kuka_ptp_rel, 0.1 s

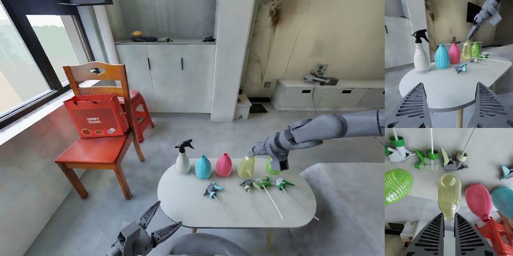R joints 57 -65 -139 -108 -72 16 22, 600 -267 164, 56 15 -82, -26 97 0, 24. L joints 91 18 -3 -94 -9 -25 -36, 355 127 71, 74 -62 -25, -64 -77 0, 118. Base. Camera 41 23 735, 81 1 -59, 0 -100 -1

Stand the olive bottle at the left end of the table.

R: PTP_REL {A1 0.89, A2 -0.46, A3 0.02, A4 -0.56, A5 0.16, A6 0.92, A7 0.18}
R: GRIP(0.0)
L: GRIP(120.0)
